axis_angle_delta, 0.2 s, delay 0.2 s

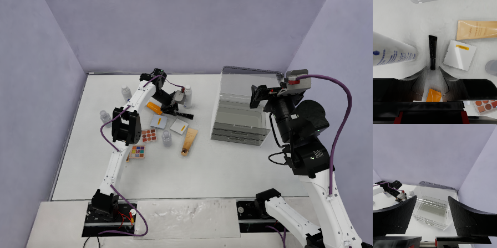R 286 -248 438, 99 9 7, 9 -99 5, 86. L 478 45 29, -14 -71 -69, -96 26 -7, 31. Camera -156 15 940, 52 -2 -85, -2 -100 1

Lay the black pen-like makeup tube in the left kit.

right rotation: 0.35 -0.93 0.07 0.1
left position: -0.1 -0.7 -0.9; rotation: 0.80 -0.60 -0.09 2.0; gripper: 3.2
